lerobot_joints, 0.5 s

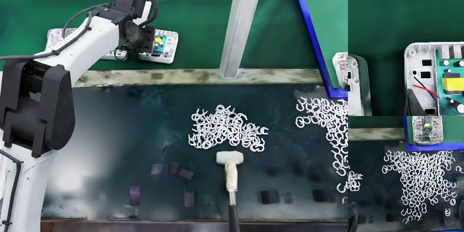R joints -12 77 99 -84 -5 -11, 275 -356 308, 47 -1 -88, -1 -100 1, 98. L joints -19 143 118 -34 -4 -8, 573 123 24, 51 -9 -85, -18 -98 0, 2. Camera 21 13 712, 43 2 -90, 1 -100 -2
{"right_j1.pos": -12.3, "right_j2.pos": 77.2, "right_j3.pos": 98.8, "right_j4.pos": -84.2, "right_j5.pos": -5.1, "right_j6.pos": -10.7, "right_grip.pos": 100, "left_j1.pos": -19.3, "left_j2.pos": 142.7, "left_j3.pos": 118.1, "left_j4.pos": -34.5, "left_j5.pos": -4.4, "left_j6.pos": -7.8, "left_grip.pos": 2}

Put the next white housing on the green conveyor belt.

{"right_j1.pos": -12.3, "right_j2.pos": 77.2, "right_j3.pos": 98.8, "right_j4.pos": -84.2, "right_j5.pos": -5.1, "right_j6.pos": -10.7, "right_grip.pos": 100, "left_j1.pos": -19.7, "left_j2.pos": 143.2, "left_j3.pos": 117.0, "left_j4.pos": -30.6, "left_j5.pos": -6.4, "left_j6.pos": -8.8, "left_grip.pos": 0}
